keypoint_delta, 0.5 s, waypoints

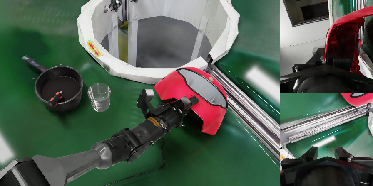R 439 614 367, 13 87 47, -40 -38 83, 35. L 165 664 430, 77 11 63, -20 98 8, 4. Camera 863, 3 82 57, 100 -4 0

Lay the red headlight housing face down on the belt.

R500500500502501496498498504 L497473498490463517506501492
